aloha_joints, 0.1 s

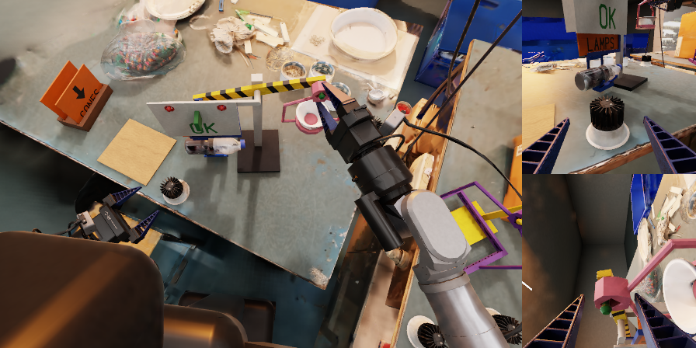R joints 0 -75 -3 -118 14 -7 88, 497 -256 322, 88 48 0, 0 0 -100, 59. L joints 29 37 -10 -109 -24 -41 45, 285 167 76, 74 -67 5, -67 -74 0, 89. Camera 146 -165 762, 35 4 -94, 11 -99 0
[0.515, 0.640, -0.167, -1.897, -0.416, -0.717, 0.791, 0.86, -0.004, -1.314, -0.052, -2.051, 0.241, -0.126, 1.530, 0.57]

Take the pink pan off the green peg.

[0.515, 0.640, -0.167, -1.897, -0.416, -0.717, 0.791, 0.87, -0.036, -1.312, -0.024, -2.045, 0.240, -0.107, 1.532, 0.26]
